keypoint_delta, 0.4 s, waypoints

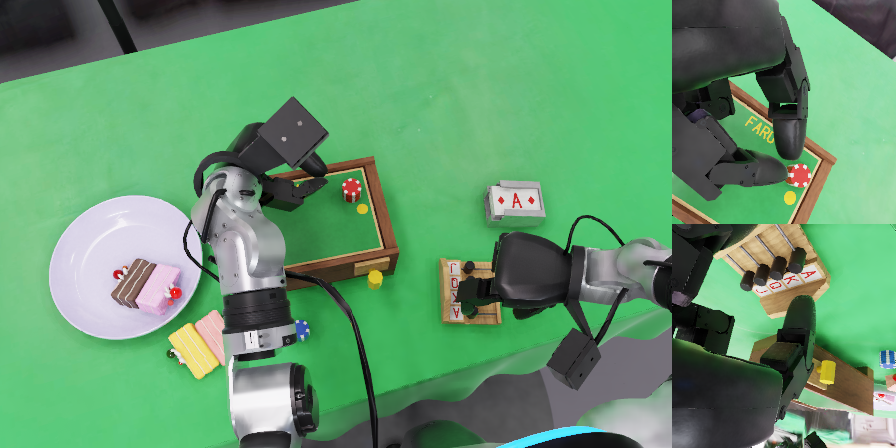R 196 722 198, -19 98 1, -98 -19 4, 55, tips 12 46 133, 11 112 128, -32 41 64. L -21 603 318, 75 66 -2, 10 -15 -98, 6, tips 7 -79 119, 7 -92 127, -39 -44 57. Camera 771, 0 92 40, 100 0 0

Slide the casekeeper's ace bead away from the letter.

R500510501507501499493498502t500500500i500499500 L500500500500501504501500495t500500500i500499500
